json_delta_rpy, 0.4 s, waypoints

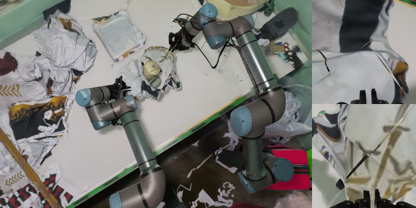R 827 -157 229, 4 56 -82, 79 49 37, 9. L 773 151 184, -5 -63 -77, -78 51 -37, 10. Camera 466 179 1518, 12 -8 -99, -53 -85 1

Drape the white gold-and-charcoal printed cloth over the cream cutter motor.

{"right": {"position": {"x": -0.1, "y": 2.3, "z": -7.0}, "rotation": {"roll": 3.5, "pitch": -0.3, "yaw": 0.0}, "grip": 0.00}, "left": {"position": {"x": -0.5, "y": -6.5, "z": -8.3}, "rotation": {"roll": -3.8, "pitch": 0.5, "yaw": 0.0}, "grip": 0.00}}
